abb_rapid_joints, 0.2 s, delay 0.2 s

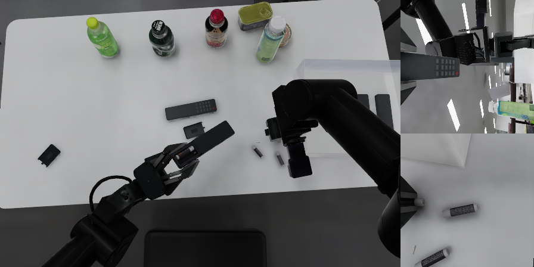R joints -69 -19 101 -41 63 -57 31, 470 -211 18, 2 -11 -99, -19 98 -11, 10. L joints -7 32 -52 -76 -144 51 22, 385 40 208, 53 -79 29, 83 56 0, 38. Camera 304 1 853, 20 2 -98, 1 -100 -2
T_ROB_R: MoveAbsJ [-68.8,-18.9,100.9,-41.2,63.4,-56.8,30.6], vmax, fine, tool0;
T_ROB_R: g_MoveTo 10.0;
T_ROB_L: MoveAbsJ [-7.3,32.1,-52.4,-76.2,-144.3,50.8,22.3], vmax, fine, tool0;
T_ROB_L: g_MoveTo 37.9;

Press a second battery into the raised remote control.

T_ROB_R: MoveAbsJ [-69.9,-21.6,99.6,-45.4,60.8,-57.5,34.4], vmax, fine, tool0;
T_ROB_R: g_MoveTo 0.0;
T_ROB_L: g_MoveTo 22.1;
